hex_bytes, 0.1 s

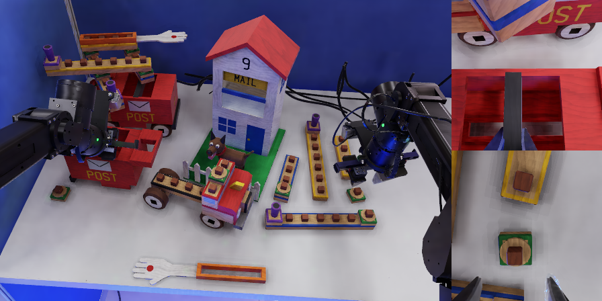R 309 637 510, -3 99 13, 98 0 20, 45. L -230 606 569, 9 78 62, 99 0 -14, 12. Camera 701, 2 73 68, 100 -3 0

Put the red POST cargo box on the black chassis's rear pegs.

8008008008008008007998768257327EC7FF80BFFF
